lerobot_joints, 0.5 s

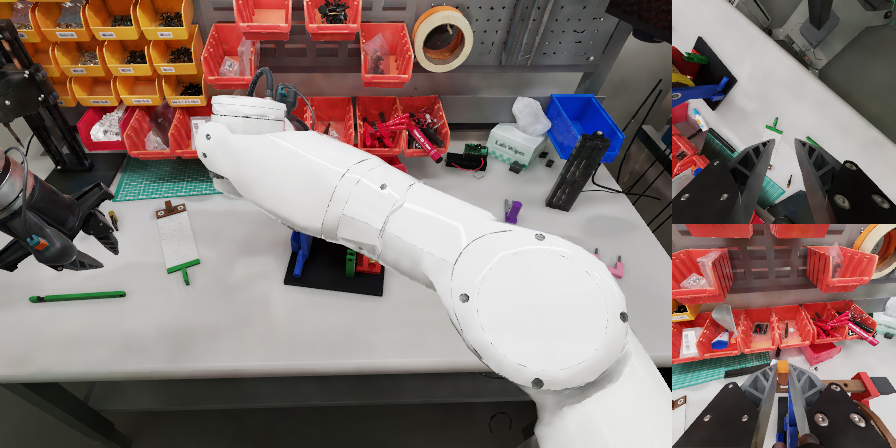R joints 22 -109 -17 -43 151 15 -64, 662 164 238, 83 -2 -56, -3 -100 -1, 11. L joints -92 -37 92 -90 -31 -45 -70, 400 406 218, 23 -14 -96, -69 68 -26, 22. Camera 85 38 672, 67 7 -74, 10 -99 0
{"right_j1.pos": 21.7, "right_j2.pos": -108.5, "right_j3.pos": -16.9, "right_j4.pos": -43.4, "right_j5.pos": 150.8, "right_j6.pos": 14.8, "right_j7.pos": -64.2, "right_grip.pos": 14, "left_j1.pos": -92.3, "left_j2.pos": -36.7, "left_j3.pos": 92.4, "left_j4.pos": -90.2, "left_j5.pos": -31.4, "left_j6.pos": -44.6, "left_j7.pos": -69.5, "left_grip.pos": 27}

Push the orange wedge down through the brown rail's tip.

{"right_j1.pos": 20.6, "right_j2.pos": -108.0, "right_j3.pos": -17.7, "right_j4.pos": -45.0, "right_j5.pos": 150.2, "right_j6.pos": 13.1, "right_j7.pos": -63.9, "right_grip.pos": 0, "left_j1.pos": -92.3, "left_j2.pos": -36.7, "left_j3.pos": 92.4, "left_j4.pos": -90.2, "left_j5.pos": -31.4, "left_j6.pos": -44.6, "left_j7.pos": -69.5, "left_grip.pos": 28}
